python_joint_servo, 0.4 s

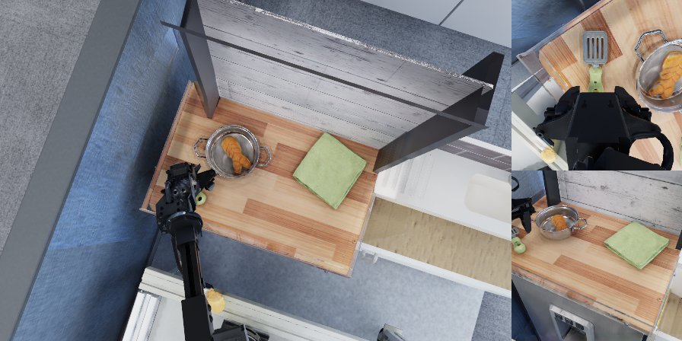R joints 34 10 27 2 51 -27, 241 167 55, -1 -2 -100, 87 -50 0, 43. Camera 224 48 898, 11 3 -99, 33 -94 0
arm.servo_j([0.602, 0.171, 0.474, 0.030, 0.885, -0.463])
arm.gripper.move(0.043)

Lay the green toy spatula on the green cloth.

arm.servo_j([0.616, 0.191, 0.463, 0.033, 0.874, -0.458])
arm.gripper.move(0.042)
